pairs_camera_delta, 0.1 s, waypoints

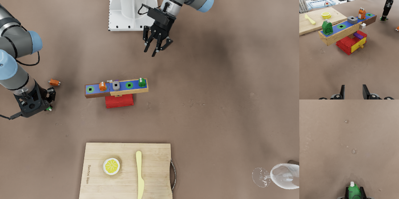R -420 28 816, -2 42 91, -85 47 -24, 24. L 2 -207 869, -42 80 44, -82 -54 20, 38. Camera 803, 4 -39 -92

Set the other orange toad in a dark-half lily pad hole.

R: position x=+1 y=+1 z=+6 grip=-23 | L: position x=+0 y=+0 z=+0 rotation rx=+0.0 ry=+0.2 rz=+0.2 grip=-1
